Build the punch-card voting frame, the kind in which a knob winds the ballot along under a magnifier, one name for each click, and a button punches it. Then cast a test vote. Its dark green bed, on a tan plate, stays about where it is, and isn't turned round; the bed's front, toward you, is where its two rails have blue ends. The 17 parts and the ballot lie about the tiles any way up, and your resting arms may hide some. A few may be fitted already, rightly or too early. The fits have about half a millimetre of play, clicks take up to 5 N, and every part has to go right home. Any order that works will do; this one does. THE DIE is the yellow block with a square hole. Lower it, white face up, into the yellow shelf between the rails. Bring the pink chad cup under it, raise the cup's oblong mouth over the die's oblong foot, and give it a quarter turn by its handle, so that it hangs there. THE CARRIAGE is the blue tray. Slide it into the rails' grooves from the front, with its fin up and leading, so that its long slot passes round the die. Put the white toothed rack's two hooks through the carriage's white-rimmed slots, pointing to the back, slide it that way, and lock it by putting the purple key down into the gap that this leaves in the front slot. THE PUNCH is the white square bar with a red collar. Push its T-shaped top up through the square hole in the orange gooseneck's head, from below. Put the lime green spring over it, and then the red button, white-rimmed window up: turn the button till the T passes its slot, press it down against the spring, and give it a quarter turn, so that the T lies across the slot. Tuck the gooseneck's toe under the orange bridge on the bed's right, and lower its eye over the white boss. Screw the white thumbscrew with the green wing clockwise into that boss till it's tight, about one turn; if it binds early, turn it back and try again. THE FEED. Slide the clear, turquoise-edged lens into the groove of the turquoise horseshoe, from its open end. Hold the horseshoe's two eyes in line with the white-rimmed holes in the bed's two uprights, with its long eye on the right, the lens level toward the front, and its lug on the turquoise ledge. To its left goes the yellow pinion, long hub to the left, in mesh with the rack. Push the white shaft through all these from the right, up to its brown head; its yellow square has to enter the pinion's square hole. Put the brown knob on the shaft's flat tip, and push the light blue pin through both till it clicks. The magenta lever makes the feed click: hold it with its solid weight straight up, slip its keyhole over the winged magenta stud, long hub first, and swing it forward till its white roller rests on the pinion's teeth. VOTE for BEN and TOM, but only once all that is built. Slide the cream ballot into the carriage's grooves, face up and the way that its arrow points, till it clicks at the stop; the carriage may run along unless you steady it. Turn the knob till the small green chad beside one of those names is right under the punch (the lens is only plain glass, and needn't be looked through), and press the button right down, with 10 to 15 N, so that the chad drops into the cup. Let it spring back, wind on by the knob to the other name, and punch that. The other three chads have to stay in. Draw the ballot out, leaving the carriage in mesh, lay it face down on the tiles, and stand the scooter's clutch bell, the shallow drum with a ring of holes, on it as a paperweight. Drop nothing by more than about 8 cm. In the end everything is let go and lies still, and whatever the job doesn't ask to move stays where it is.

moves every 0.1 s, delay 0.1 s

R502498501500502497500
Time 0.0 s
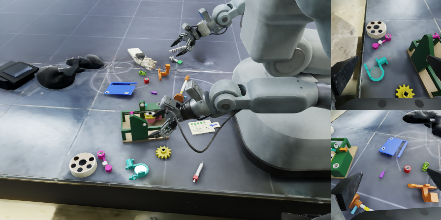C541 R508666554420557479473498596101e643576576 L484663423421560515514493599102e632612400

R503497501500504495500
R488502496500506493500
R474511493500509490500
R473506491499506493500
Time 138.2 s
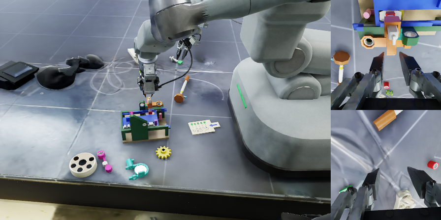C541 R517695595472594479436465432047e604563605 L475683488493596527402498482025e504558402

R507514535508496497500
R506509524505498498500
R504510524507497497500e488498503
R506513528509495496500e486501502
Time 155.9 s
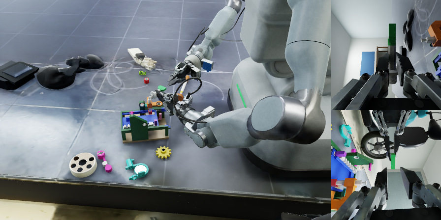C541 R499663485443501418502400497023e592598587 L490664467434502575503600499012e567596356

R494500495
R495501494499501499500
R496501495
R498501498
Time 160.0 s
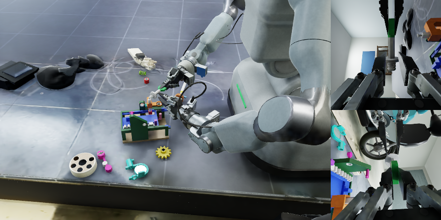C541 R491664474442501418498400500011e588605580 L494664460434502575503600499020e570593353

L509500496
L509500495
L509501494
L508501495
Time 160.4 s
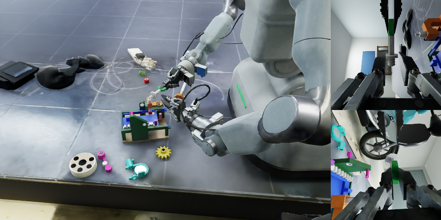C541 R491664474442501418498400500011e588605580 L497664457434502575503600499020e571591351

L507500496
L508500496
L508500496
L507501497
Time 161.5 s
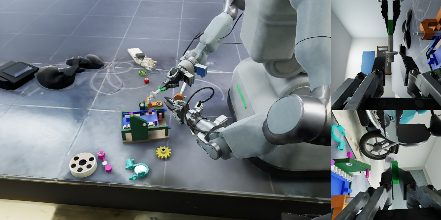C541 R491664474442501418498400500011e588605580 L500664455434502575503600499020e573590350

hold
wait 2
R502500504503500499490
R505501508505500497490
R505501511509500493490
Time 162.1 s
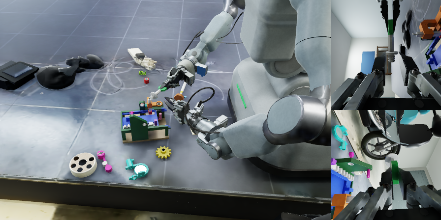C541 R492664475443506418496400496011e588602583 L500664455434502575503600499020e573590350

R504501510513499491490
R502496509514499492490
R502497508514499491490
R502499508513499491490
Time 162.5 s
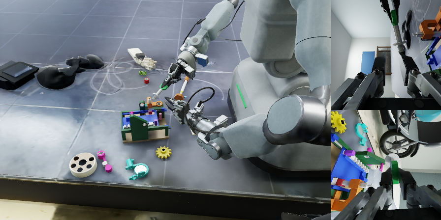C541 R493667480446532422482405474011e588594591 L500664455434502575503600499020e573590350

R499498509513499492490
R496499509514499491490
R495500509514499491490
R495500509514499492490
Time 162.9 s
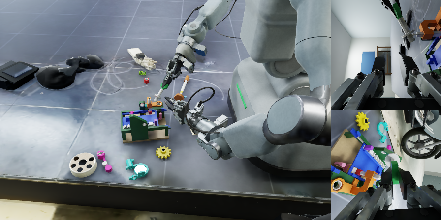C541 R493668485454555431469417454011e584589595 L500664455434502575503600499020e573590350

R495502510514500492490
R494502509514500491490
R494503508514499491490
R493503507513499492490
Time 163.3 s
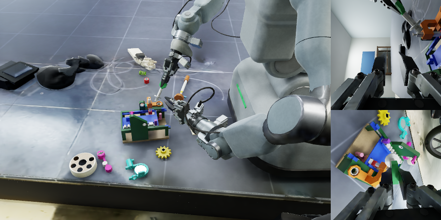C541 R492671490465577447458437435011e576590593 L500664455434502575503600499020e573590350

R494505508513499491490
R494506508514499491490
R493506509514500491490
R494507508514500490490
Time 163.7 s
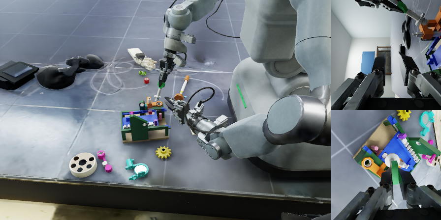C541 R490673494478591465452459423011e565595586 L500664455434502575503600499020e573590350

R494508508514500490490
R494509507515500491490
R495510506515500491490
R496510504513500491490
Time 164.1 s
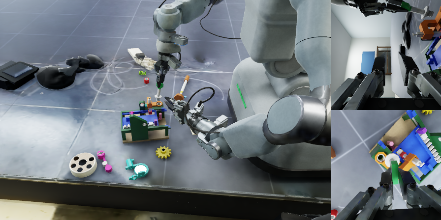C541 R489676496491599486449483416011e552599577 L500664455434502575503600499020e573590350

R497510504511500492490
R498509504509500494490e467489489
R499508502506500496490e470484496
R497508505506500497490
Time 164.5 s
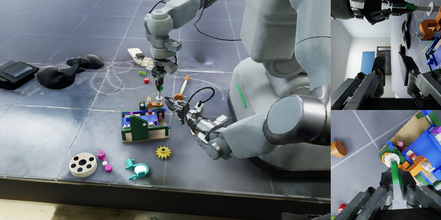C541 R488678497498600496449495414011e543598571 L500664455434502575503600499020e573590350

R500509503505501497490
R500506501503501498490e484489499
R499503502e487487504
R497501505
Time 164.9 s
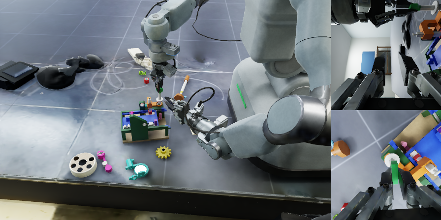C541 R488680497500600501448501414011e537595570 L500664455434502575503600499020e573590350

R500502502
R500501501
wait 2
Re492488505
Re483477508
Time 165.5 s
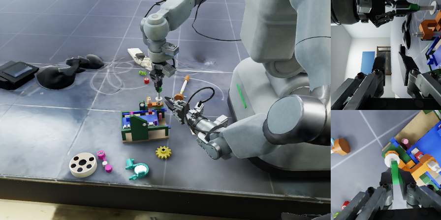C541 R489681497501600500448501415011e534592570 L500664455434502575503600499020e573590350

R498500503e479471508
R499500502e478469506
R500501503e476466505
R499500504e475462504
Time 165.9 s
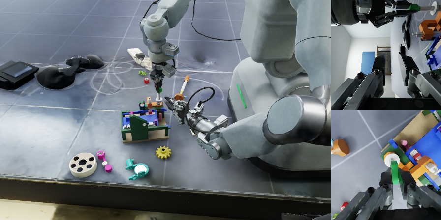C541 R488680496501600500448500414011e527583572 L500664455434502575503600499020e573590350

R500501506e474459502
R499501506e473457499
R499501506e474457497
R498500506e474457493
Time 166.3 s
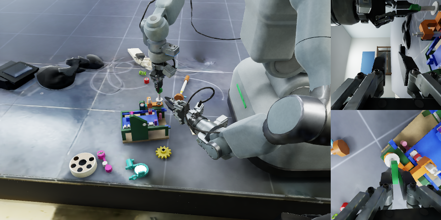C541 R489681496501600500449501414011e520572571 L500664455434502575503600499020e573590350

R498500506e475456491
R498500507e476455488
R498500507e477456485
R497500508e478456483
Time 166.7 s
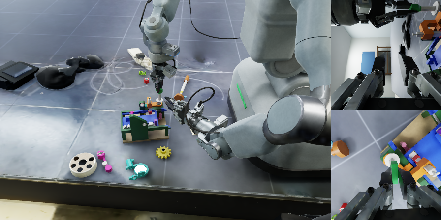C541 R489681496501600500449501414011e511559566 L500664455434502575503600499020e573590350

R497500507e479457480
R496499507e480457477
R496499508e481458475
R496499507e483459472
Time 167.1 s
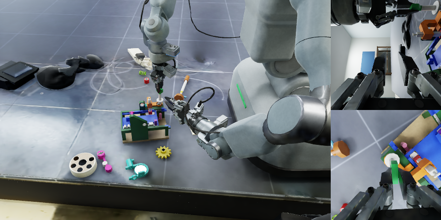C541 R489681496501600500449501414011e506549560 L500664455434502575503600499020e573590350

R496500507e484460470
R496499507e486462468
R496499507e487463466
R495499505e489464463
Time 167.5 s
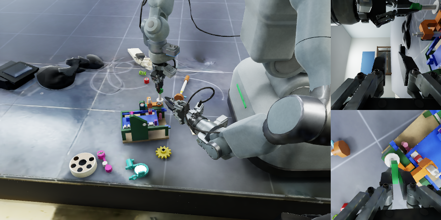C541 R489681496502600500449501414011e501538551 L500664455434502575503600499020e573590350

R496499505e491470466
R495498506
R496499504
hold
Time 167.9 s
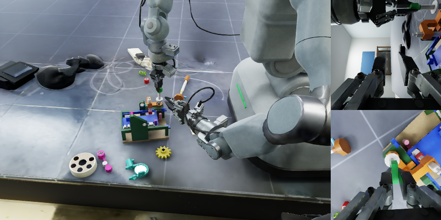C541 R489681497501600501448501414011e500532545 L500664455434502575503600499020e573590350

hold
R498499501
hold
hold
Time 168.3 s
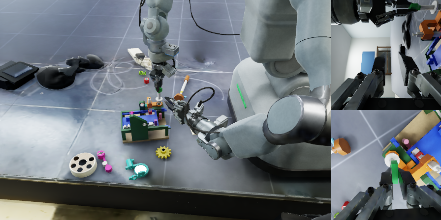C541 R488681497501600501448501415011e499531543 L500664455434502575503600499020e573590350

hold
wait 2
R500502500
R500503499499499500490
R499504499
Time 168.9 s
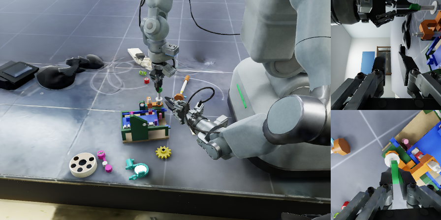C541 R488681497501600500449500414011e499532543 L500664455434502575503600499020e573590350

R499505501e502510509
R499505501e502512511
R500504500
R499503499
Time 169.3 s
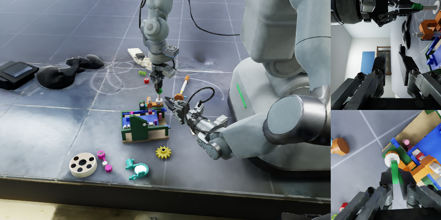C541 R488683497501600500449501414011e500534545 L500664455434502575503600499020e573590350

R499504500
R499504500
R500504500e502510507
R500503500e502509508
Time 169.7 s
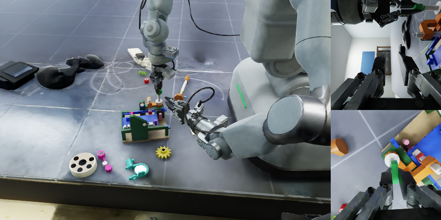C541 R488684497501600500449501414011e500535545 L500664455434502575503600499020e573590350

hold
hold
hold
R500501500500508500490
R500501500500516500490
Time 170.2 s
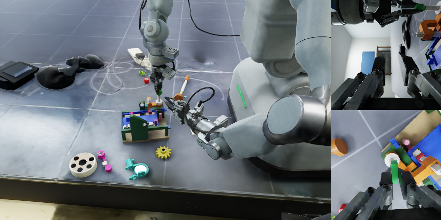C541 R488684497501600500445501417011e500538548 L500664455434502575503600499020e573590350

R500501500500519500490
R500500500500519500490
R500500500500519500490
R500501500500518500490
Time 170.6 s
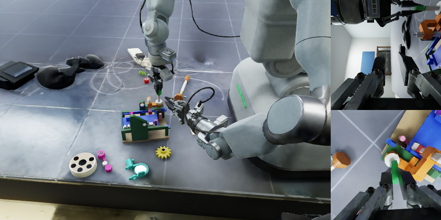C541 R489684498501600500423501436011e502541552 L500664455434502575503600499020e573590350

R500501500500518500490
R500500500500519500490
R500500500500519500490
R500500499500519500490
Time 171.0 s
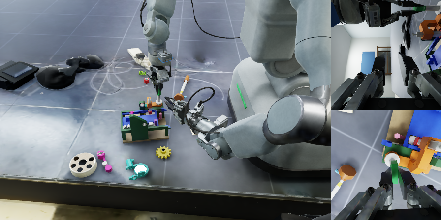C541 R490684498501600500407501463011e503545556 L500664455434502575503600499020e573590350

R500501499500519500490e501501501
R500501500500518500490e499498499
R500500500500517501490
R501500500500518501490
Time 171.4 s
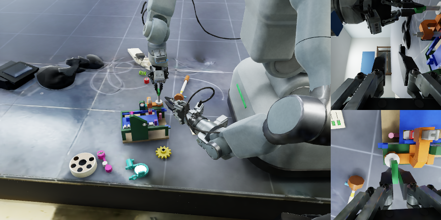C541 R491684498501600500401501487011e504545556 L500664455434502575503600499020e573590350

R500500500500518500490e494487488
R500500500500517500490
R500500500500517500490
R500501499500518500490e497495494
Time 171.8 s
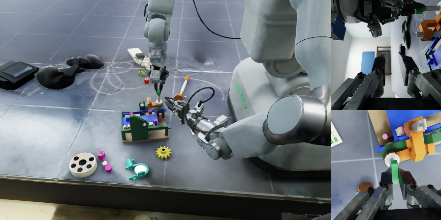C541 R492684497501600499401501516011e503543555 L500664455434502575503600499020e573590350

R500501499500518500490e498496495
R500500499500518500490
R500500499500518500490
R500501499500518500490e499498497
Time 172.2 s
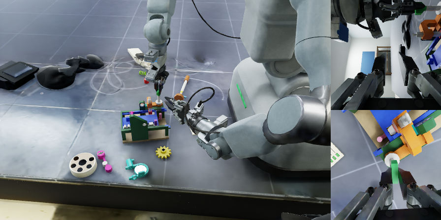C541 R493685497501600499410501543011e503543554 L500664455434502575503600499020e573590350

R500501499500518500490e496492492
R500500500500517501490
R500501499500518501490
R500501499500519500490e497494492
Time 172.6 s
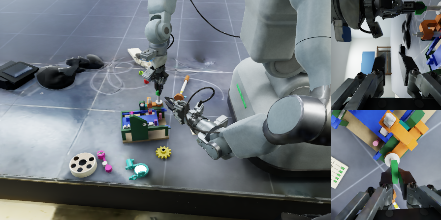C541 R493685496501600499428501569011e502542554 L500664455434502575503600499020e573590350

R500500499500518500490e495490488
R500500500500517500490
R500501500500518500490
R500501499500519500490
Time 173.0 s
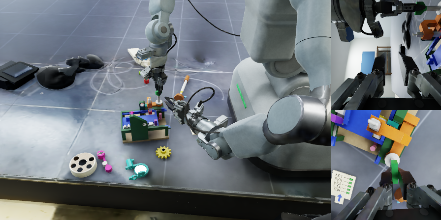C541 R493685495501600499449501586011e502542553 L500664455434502575503600499020e573590350

R500501499500519500490e500501499
R500501499500518500490e500502501
R500501499500518500490
R500501499500519500490
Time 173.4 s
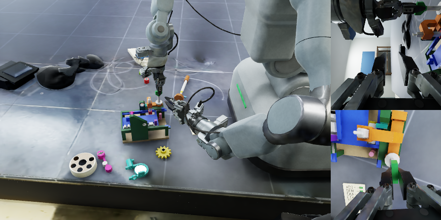C541 R493685494501600499476501597011e503545555 L500664455434502575503600499020e573590350

R500501499500518500490
R500500499500518500490e510519517
R500500500500519500490e513524521
R500501499499520500490
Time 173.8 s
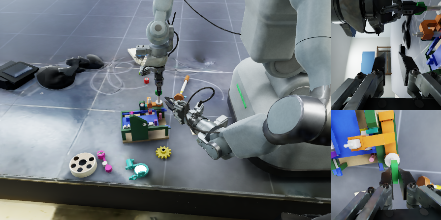C541 R493685493501600499500501600011e506550559 L500664455434502575503600499020e573590350

R500501499500519500490
R500501499500518500490e512522514
R500501499500518500490e515526516
R500500499499520500490
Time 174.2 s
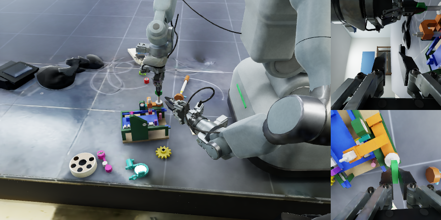C541 R493685492500600499527501596011e510557564 L500664455434502575503600499020e573590350

R500500499499519500490
R499501499500519500490e514522510
R499501499500519500490e516527510
R500501499499520500490
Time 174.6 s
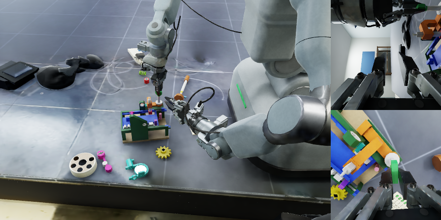C541 R492685491500600499553501585011e514565568 L500664455434502575503600499020e573590350

R500500499500519500490
R499500499500518500490
R499500499500510500490e512518505
R499501500499503500490e508511503
